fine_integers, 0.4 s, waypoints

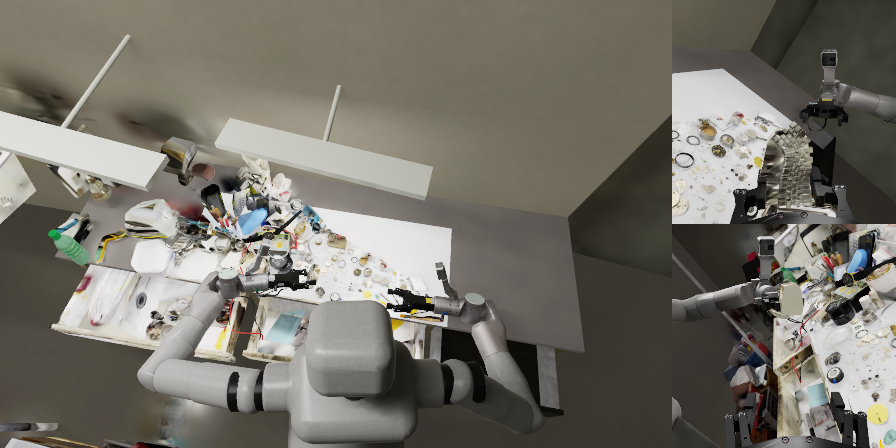R 295 -149 148, 18 98 -5, 80 -17 -58, 70. L 366 110 167, 10 -99 -12, -82 -15 55, 41. Camera -112 37 1357, 50 -1 -87, -3 -100 0
29519,-14910,14843,-15655,-6371,-8685,7000,36610,11041,16651,15929,-7524,8080,4111

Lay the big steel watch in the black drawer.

34662,-7931,19564,-13724,-7751,-8460,7000,34168,1114,17494,13931,-7563,8677,0
